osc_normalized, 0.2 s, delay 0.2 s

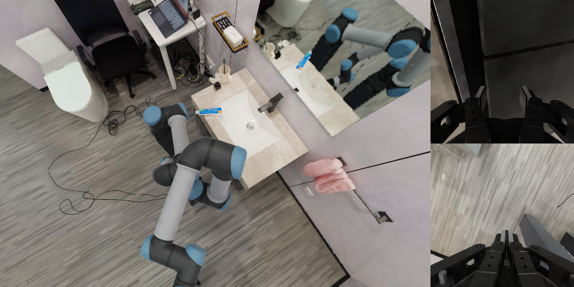R -188 -581 806, 0 0 -100, -40 92 0, 1. L 256 19 319, 85 36 -38, -40 0 -91, 44. Camera 62 -388 1848, 15 25 -96, 86 -51 0

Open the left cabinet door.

[0.000, 0.000, 0.000, 0.000, 0.000, 0.000, 1.00, 0.006, -0.001, -0.001, 0.000, 0.000, 0.000, -0.04]
